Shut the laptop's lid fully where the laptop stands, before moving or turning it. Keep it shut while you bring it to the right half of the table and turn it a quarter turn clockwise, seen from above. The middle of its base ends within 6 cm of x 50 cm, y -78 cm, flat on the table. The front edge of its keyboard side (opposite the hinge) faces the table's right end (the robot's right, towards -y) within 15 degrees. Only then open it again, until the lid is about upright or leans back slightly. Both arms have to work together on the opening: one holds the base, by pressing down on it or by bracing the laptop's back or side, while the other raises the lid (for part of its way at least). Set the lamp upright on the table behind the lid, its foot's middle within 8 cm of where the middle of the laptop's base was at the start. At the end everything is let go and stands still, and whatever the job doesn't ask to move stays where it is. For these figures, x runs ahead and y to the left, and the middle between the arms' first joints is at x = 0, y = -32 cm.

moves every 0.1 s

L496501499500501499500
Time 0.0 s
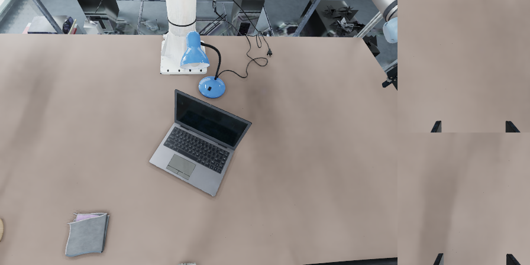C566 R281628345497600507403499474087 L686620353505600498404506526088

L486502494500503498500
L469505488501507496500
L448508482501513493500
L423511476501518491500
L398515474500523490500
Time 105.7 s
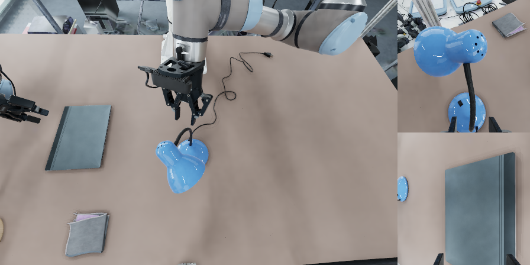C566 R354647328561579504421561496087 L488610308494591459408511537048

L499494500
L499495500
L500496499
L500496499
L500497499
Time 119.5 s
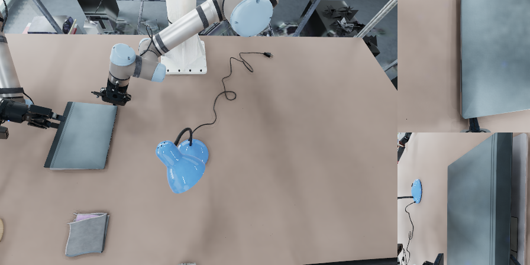C566 R363660329577564503436577498087 L397674364455589494411455498000

R502498500 L499497493
R502496501 L499497494
R503493501 L499496495
R504489501 L499496494
R505485501 L499496494
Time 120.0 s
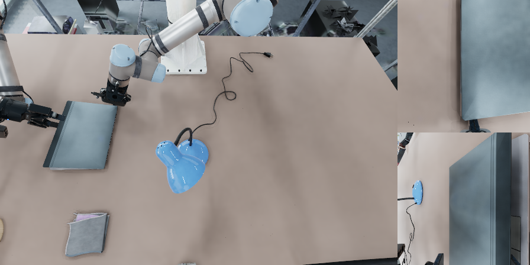C566 R364658329577564502436577499087 L397674364455589494411455498000

R506482500 L499496494
R507479500 L499496494
R505484500 L499496494
R506483500 L499496493
R507482500 L499496493
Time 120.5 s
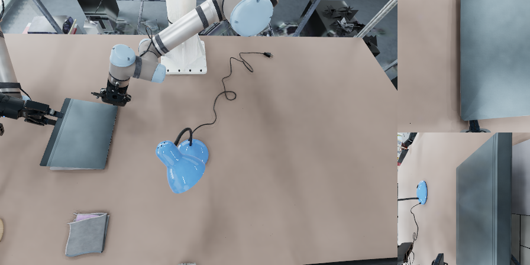C566 R366653329577564502436577499087 L397674364455589495411455498000

R506486500 L499496493
R507484500 L499496493
R508483501 L499495493
R509482501 L499495493
R510480501 L499495492
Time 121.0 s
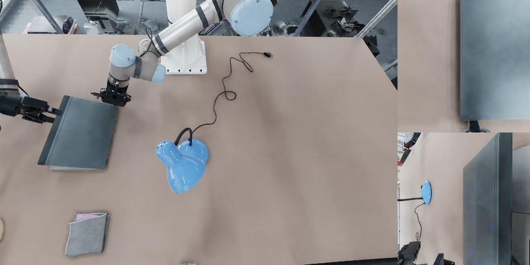C566 R368648329577564502436577499087 L397674363455589495411455498000

R512480501 L499495492
R512480501 L499495492
R513480500 L499495493
R514480500 L498495493
R514481500 L498495493
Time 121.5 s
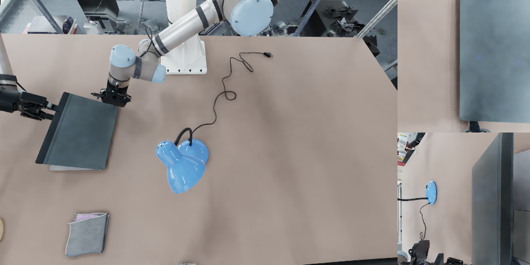C566 R372642329577564502436577499087 L398674363456589495411455498000

R515481500 L498495493
R515482501 L498495493
R516482501 L498495492
R516483501 L498495492
R516484501 L498494492
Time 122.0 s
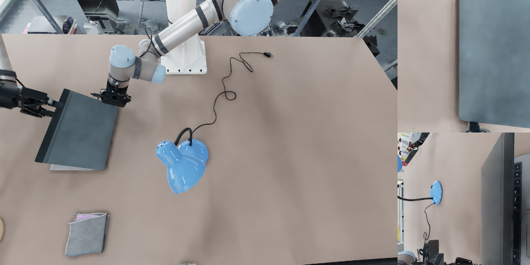C566 R377636329577564502436577499087 L398674363456589495410455498000

R516485501 L501493498
R517485500 L503491503
R514488500 L503491505
R514488500 L507493506
R515488501 L509494507
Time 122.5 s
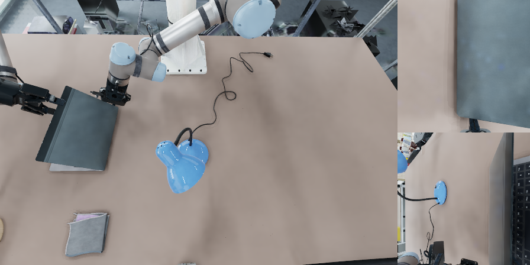C566 R381632329577564502436577499087 L398671363455589494411455498000

R516488501 L509494507
R517487501 L513492505
R519487501 L516491503
R520487501 L519490502
R517490501 L517492501
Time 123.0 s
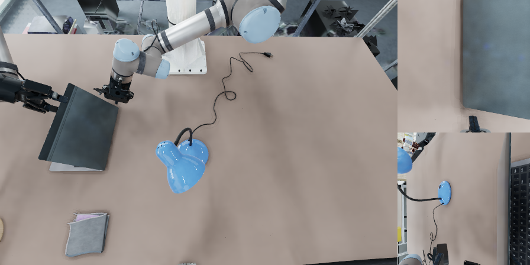C566 R386627329577564502436577499087 L402669364455589494411455498000

R518491501 L518491500
R519491501 L519491499
R520491501 L520490499
R521490501 L521490499
R522491501 L522489499
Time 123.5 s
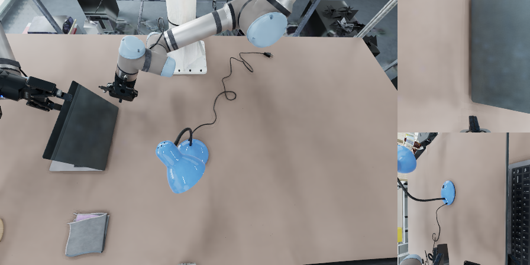C566 R392625329576564502436577499087 L408666365455589494411455498000

R523491501 L522489499
R524492501 L522489499
R525492501 L523489499
R522493501 L520490498
R522494501 L520490498
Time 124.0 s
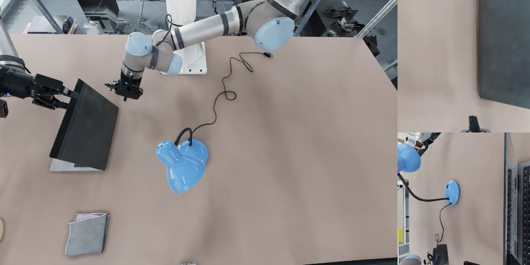C566 R398622329576564502436577499087 L414663365455589494411455498000

R522495501 L520490498
R523496501 L521490499
R524496501 L522489499
R522497501 L519491499
R522497501 L519490499501500500540
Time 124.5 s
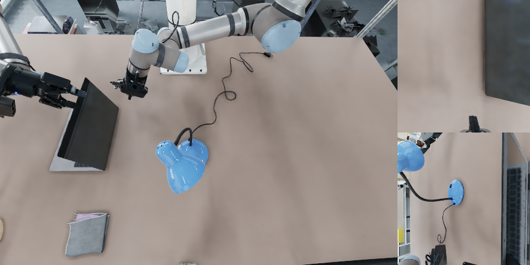C566 R405621330577564502436577499087 L420661365455589494411455498000

R523498501 L520490499501500500540
R524498501 L521490499501500500540
R524499501 L521490498500500500540
R525500500 L516492498500500500540
R525501500 L511494498500500500540
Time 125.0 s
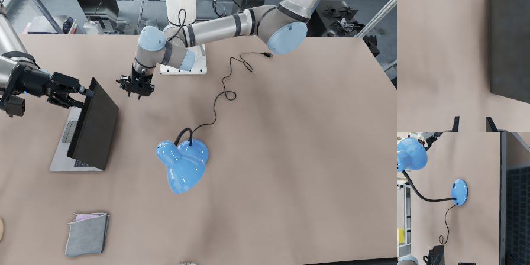C566 R411620330577564502436577499087 L426658365455589494411455498040

R525501500 L506496498500500500540
R521501501 L503498498500500500540
R521502501 L502499498500500500537
R522503501 L501499499500500500524
R521503501 L501499499500500500510
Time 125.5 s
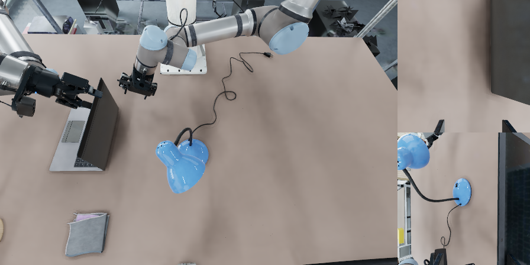C566 R417620330577564502436577499087 L427657365455589495411455498080

R519503501 L500499499500500500508
R515503501
R511502501
R503498501
R496494501
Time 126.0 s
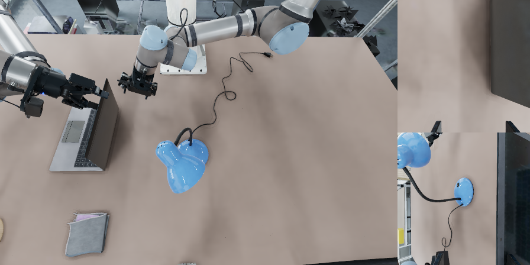C566 R422621330577564502436577499087 L427657365455589495411455498088

R491491501
R487489500
R485489499
R486489500
R487490500
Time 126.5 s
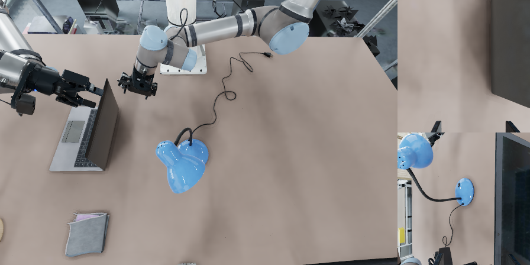C566 R419617330577564502436577499087 L427657365455589495411455498088

R490493500
R491493500
R491494500
R491494500
R491494500
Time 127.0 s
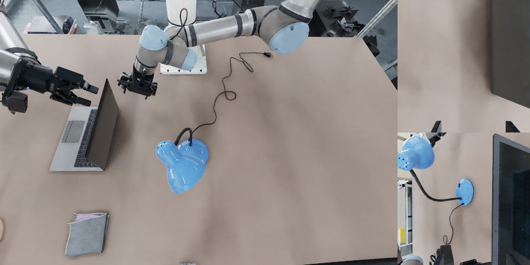C566 R416615330577564502436577499087 L427657365455589495411455498088

R492495500
R493495500
R493496500
R494496500
R494497500
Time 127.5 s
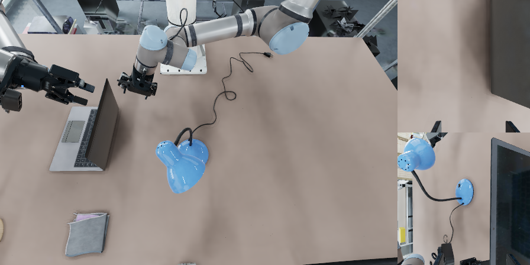C566 R414614330577564502436577499087 L427657365455589495411455498088

R495497500
R495497500
R496497500
R496498500
R496498500
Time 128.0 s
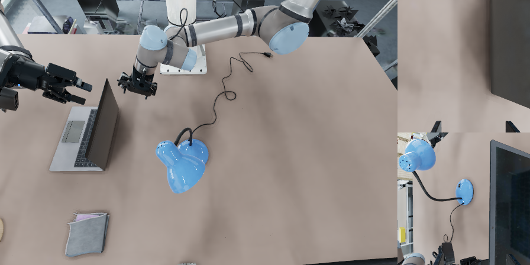C566 R413613330577564502436577499087 L427657365455589495411455498088

R496498500
R496498500
R496498500
R496498500
R496498500
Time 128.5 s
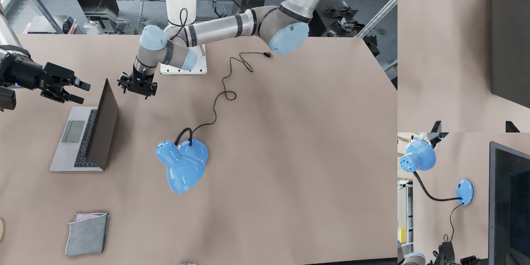C566 R412612330577564502436577499087 L427657365455589495411455498088

R496498500
R496498500
R497499500
R498499500
hold
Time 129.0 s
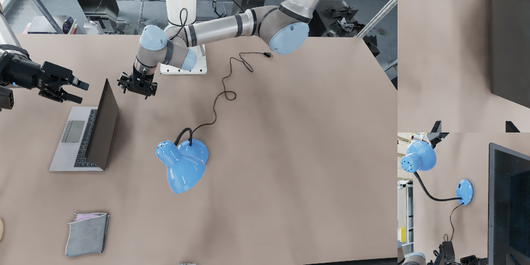C566 R411611330577564502436577499087 L427657365455589495411455498088

hold
hold
hold
hold
hold
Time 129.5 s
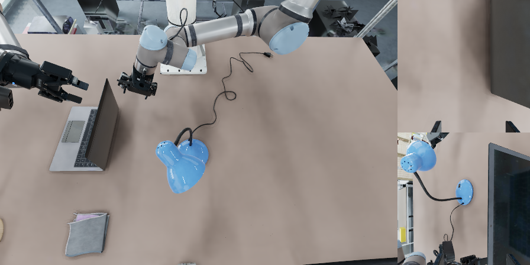C566 R411611330577564502436577499087 L427657365455589495411455498088

hold
hold
hold
hold
hold
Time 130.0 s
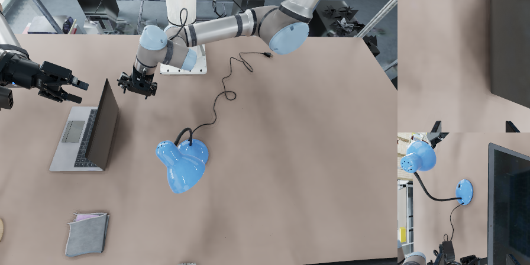C566 R411611330577564502436577499087 L427657365455589495411455498088

done
